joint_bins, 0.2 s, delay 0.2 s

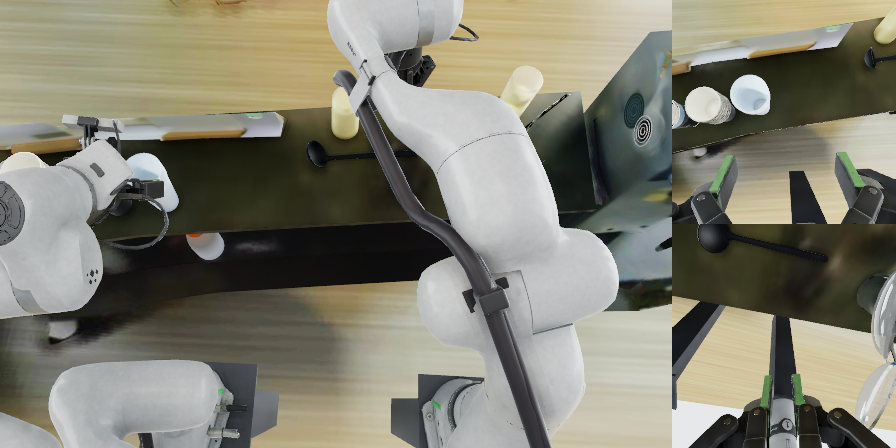R joints 46 19 -31 -82 8 86 -6, 556 -106 369, -19 -8 -98, 38 -92 0, 21. L joints 5 -64 6 -162 1 127 11, 348 361 396, 49 0 -87, 0 -100 -1, 91. Camera 14 -11 1188, 33 1 -94, 5 -100 1

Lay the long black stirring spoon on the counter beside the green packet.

114 125 120 126 134 130 139 61 128 128 128 128 128 128 128 255
